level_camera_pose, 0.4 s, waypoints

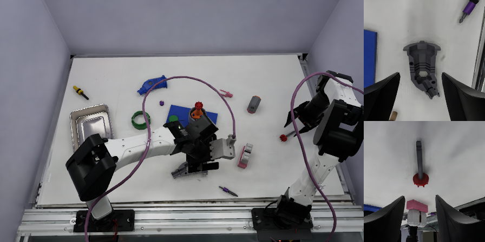R 439 901 481, -15 98 -9, 53 0 -85, 47. L 72 879 339, 48 87 3, 1 3 -100, 65. Camera 969, 0 87 50, 100 -1 0
R610725370485598491553500415047 L518720335548587503501503400065

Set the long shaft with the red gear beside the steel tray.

R609735370485598491554500416030
